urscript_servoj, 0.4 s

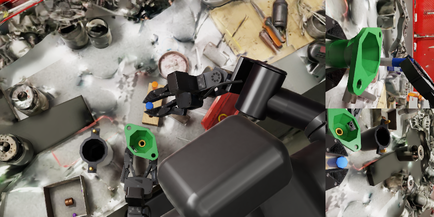R joints 6 -35 26 -133 0 47 41, 324 -14 169, 27 71 -64, 93 -36 0, 23. L joints 30 20 -26 -82 0 -34 -1, 258 52 51, 81 -53 -24, -54 -84 0, 50. Camera 99 71 1203, 19 -11 -98, -49 -87 0
servoj([0.1126, -0.6057, 0.4497, -2.3280, -0.0026, 0.8147, 0.7167]) # right
rq_move(199) # right
servoj([0.5159, 0.3481, -0.4494, -1.4384, -0.0026, -0.5970, -0.0114]) # left
rq_move(132) # left

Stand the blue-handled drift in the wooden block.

servoj([0.1239, -0.5983, 0.4566, -2.2651, 0.0061, 0.7473, 0.6981]) # right
rq_move(217) # right
rq_move(238) # left
